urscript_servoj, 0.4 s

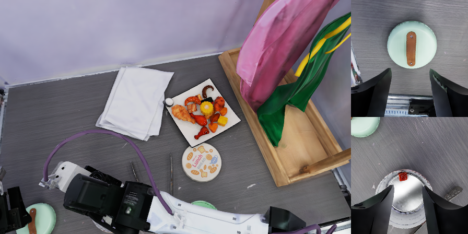R joints 63 122 107 -30 3 6, 262 188 141, 38 60 -71, 83 -55 -3, 45. L joints 25 83 61 -52 7 22, 250 418 102, 29 1 -96, 5 -100 0, 57. Camera 147 2 769, 42 -10 -90, -22 -98 0
servoj([1.0933, 2.1308, 1.8625, -0.5176, 0.0600, 0.0980]) # right
rq_move(124) # right
servoj([0.4423, 1.4550, 1.0662, -0.9091, 0.1157, 0.3772]) # left
rq_move(89) # left

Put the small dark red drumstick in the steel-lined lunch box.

servoj([0.9283, 1.9457, 1.7090, -0.7341, 0.3015, 0.4825]) # right
rq_move(123) # right
rq_move(87) # left
